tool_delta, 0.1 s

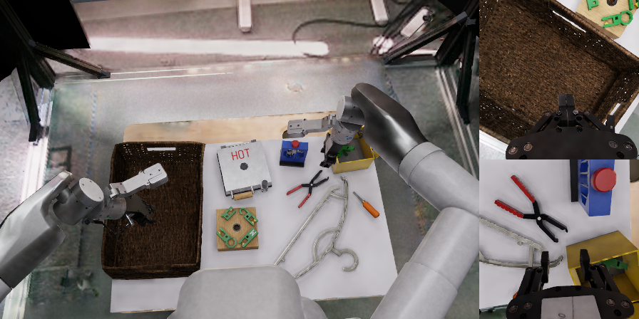R 218 1104 501, -14 99 1, 13 1 99, 36. L -241 1021 323, 35 91 23, 56 0 -83, 0. Camera 1238, -2 91 41, 100 2 0

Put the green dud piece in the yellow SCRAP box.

R527481503502500487500
